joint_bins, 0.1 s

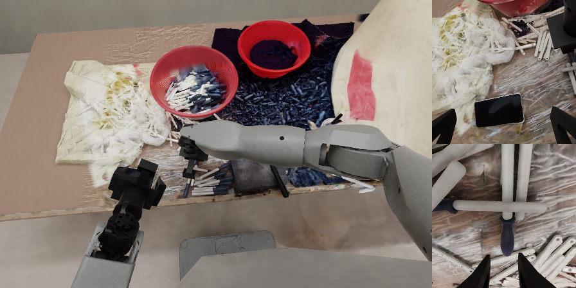R joints -49 -15 90 79 45 2 73, 472 99 52, 8 -3 -100, 29 96 0, 26. L joints -40 26 -2 -137 -9 47 3, 358 252 238, 77 0 -63, -33 -85 -41, 89. Torso joints -300. Base. Head -6 66. Camera 165 55 841, 41 -4 -91, -10 -100 0

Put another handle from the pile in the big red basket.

129 129 128 124 128 130 126 77 128 128 128 128 128 128 128 253 128 128 128 128 128 128
